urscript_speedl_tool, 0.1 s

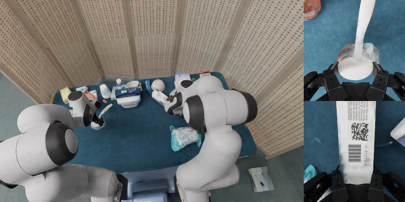R 174 1050 543, 0 100 0, 69 0 73, 42. L -387 990 434, -1 100 -1, 96 0 -27, 63. Camera 1098, -2 86 52, 100 2 0

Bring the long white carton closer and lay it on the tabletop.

speedl(in_tool([-0.024, -0.023, -0.065, 0.00, 0.00, 0.00]), a=5) # right
rq_move(248) # right
speedl(in_tool([-0.070, -0.029, 0.029, 0.02, 0.03, 0.72]), a=5) # left
rq_move(186) # left
